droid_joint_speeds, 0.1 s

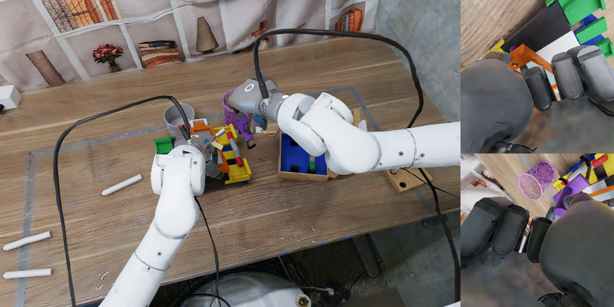R joints 10 -60 -84 -140 -46 -50 50, 539 -86 223, 20 -11 -97, -97 -16 -18, 12, tips -31 -158 224, -28 -178 225, -10 -145 131, 11 -149 125, 27 -153 115. L joints 40 20 39 -120 78 31 -70, 501 -5 121, -8 -20 -98, 99 6 -9, 21, tips -26 150 233, -27 179 233, -4 146 139, 19 148 135, 33 153 123. Camera 48 86 875, 53 -15 -83, -27 -96 0

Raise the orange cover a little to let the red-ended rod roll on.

[0.00, 0.00, 0.00, 0.00, 0.00, 0.00, 0.00, 1.00, 0.000, 0.000, 0.000, 0.000, 0.000, 0.000, 0.000, 0.000, 0.000, 0.000, 0.000, 0.000, 0.000, 0.000, 0.000, -0.03, 0.02, 0.02, 0.00, -0.02, 0.00, -0.01, 1.00, 0.000, 0.000, 0.000, 0.000, 0.000, 0.000, 0.000, 0.000, 0.000, 0.000, 0.000, 0.000, 0.000, 0.000, 0.000]
